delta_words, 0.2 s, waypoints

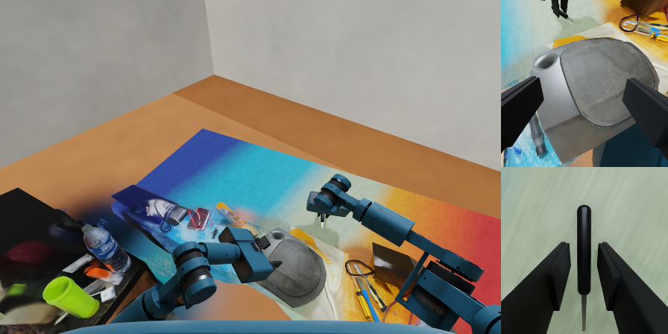R 270 781 564, 8 94 32, 97 0 -23, 24. L 43 667 344, 62 70 36, 50 1 -87, 71. Base. Camera 800, -1 68 73, 100 2 0

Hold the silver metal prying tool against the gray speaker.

R up 2 near 2 tipaway 0 open 16 L right 0 tipaway 0 open 1 B500500500
